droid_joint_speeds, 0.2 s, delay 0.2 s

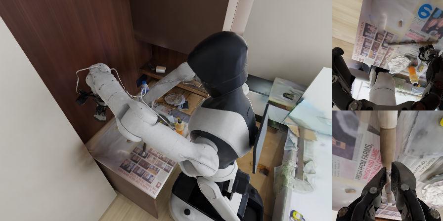R joints -160 91 129 -64 165 48 -29, 474 -48 56, 0 -1 -100, -91 -41 0, 7. L joints -48 -73 46 -55 -52 43 -80, 550 207 378, 13 5 -99, 37 -93 0, 117. Camera -55 583 1099, 34 -57 -74, -86 -52 0

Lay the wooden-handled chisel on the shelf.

[0.00, 0.01, 0.01, 0.01, 0.00, 0.00, 0.00, 0.61, 0.00, 0.00, 0.00, 0.00, 0.00, 0.00, 0.00, 0.02]
